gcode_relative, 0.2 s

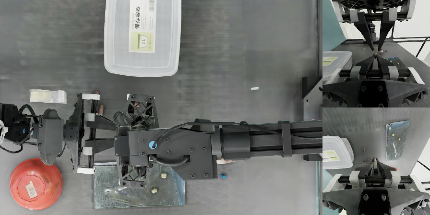R -32 5 146, -1 2 -100, -99 11 1, 10. L -30 17 105, -7 -100 -1, -100 7 -1, 7. Camera 16 12 859, 1 -8 -100, 0 -100 8

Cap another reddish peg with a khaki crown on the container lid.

T1 G91 G1 X0.6 Y-0.6 Z-6.3 A-0.5 B-0.2 C0.0 S0.0
T2 G91 G1 X0.0 Y0.0 Z0.0 A0.0 B0.0 C0.0 S0.0
